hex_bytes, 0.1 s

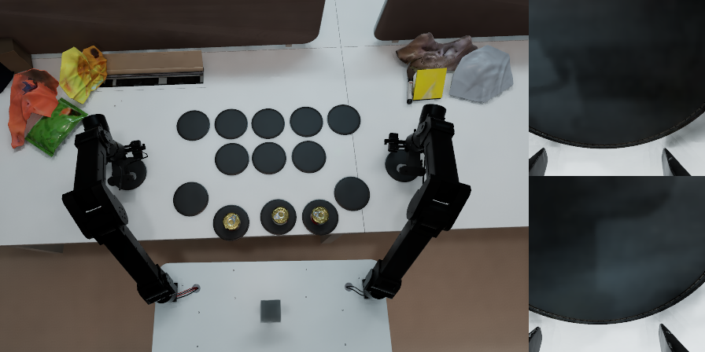R 443 1081 434, 2 98 20, -99 0 10, 68. L -471 1081 410, -3 98 20, -99 0 -17, 69. Camera 1098, -1 95 30, 100 1 0

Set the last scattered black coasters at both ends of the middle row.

8338118008047F07D439A82D7F87FE7F97F382B3A4
